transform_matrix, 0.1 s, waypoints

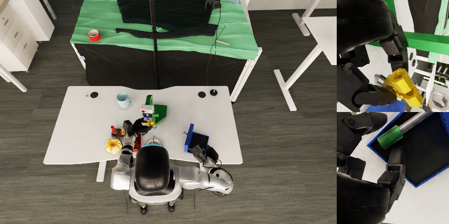R 203 -255 16, 26 46 -85, 86 -51 -1, 34, tips 2 61 132, 1 104 127, -44 44 62. L 344 28 148, -12 -98 14, -99 13 3, 17, tips 17 -70 128, 17 -90 131, -33 -36 59. Camera -162 -46 1157, 50 -2 -86, -5 -100 0
right matrix: 0.435 0.862 0.261 0.203 0.732 -0.507 0.455 -0.255 0.524 -0.007 -0.852 0.016; gripper: 0.034; thumb: 0.002 0.061 0.132; index: 0.001 0.104 0.127; middle: -0.044 0.044 0.062
left matrix: 0.051 -0.991 -0.125 0.344 0.133 0.131 -0.982 0.028 0.990 0.034 0.138 0.148; gripper: 0.017; thumb: 0.017 -0.070 0.128; index: 0.017 -0.090 0.131; middle: -0.033 -0.036 0.059

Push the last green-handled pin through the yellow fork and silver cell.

right matrix: 0.430 0.862 0.267 0.203 0.732 -0.506 0.455 -0.255 0.528 -0.001 -0.849 0.016; gripper: 0.040; thumb: 0.003 0.062 0.132; index: 0.001 0.103 0.126
left matrix: 0.035 -0.991 -0.129 0.345 0.143 0.133 -0.981 0.027 0.989 0.016 0.146 0.153; gripper: 0.000
